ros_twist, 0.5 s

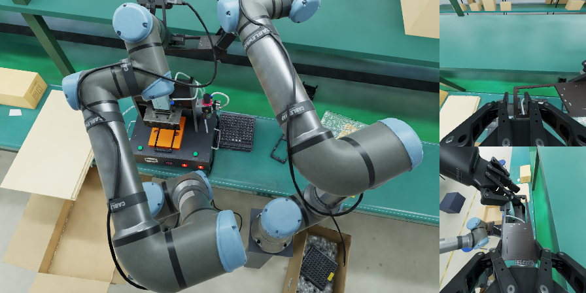R 410 41 1246, -15 53 -84, 99 0 -17, 70. L 408 187 1246, 67 1 -75, 1 -100 0, 40. Camera -271 -56 1899, 47 6 -88, 13 -99 0

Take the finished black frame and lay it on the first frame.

right_twist: {linear: {x: -0.002, y: -0.015, z: -0.012}, angular: {x: 0.00, y: 0.00, z: 0.00}}
right_gripper: {position: 0.030}
left_twist: {linear: {x: 0.014, y: 0.005, z: 0.074}, angular: {x: 0.00, y: 0.00, z: 0.00}}
left_gripper: {position: 0.041}
